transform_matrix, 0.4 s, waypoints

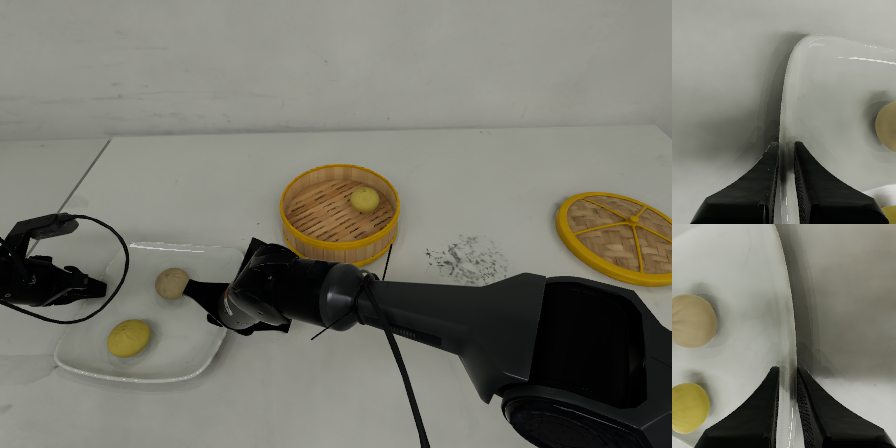R 306 208 28, 32 44 -84, -13 -86 -50, 12. L 358 432 29, 43 -36 -83, -15 -93 33, 11. Camera 23 47 513, 69 0 -72, -2 -100 -2
right matrix: 0.937 -0.134 0.322 0.306 -0.272 -0.858 0.436 0.208 0.218 -0.496 -0.840 0.028; gripper: 0.012
left matrix: 0.891 -0.154 0.427 0.358 0.012 -0.932 -0.363 0.432 0.453 0.329 -0.828 0.029; gripper: 0.011

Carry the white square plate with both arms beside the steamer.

right matrix: 0.938 -0.152 0.311 0.302 -0.276 -0.872 0.405 0.200 0.209 -0.466 -0.860 0.015; gripper: 0.024
left matrix: 0.893 -0.139 0.428 0.358 0.042 -0.921 -0.386 0.424 0.448 0.363 -0.817 0.019; gripper: 0.024
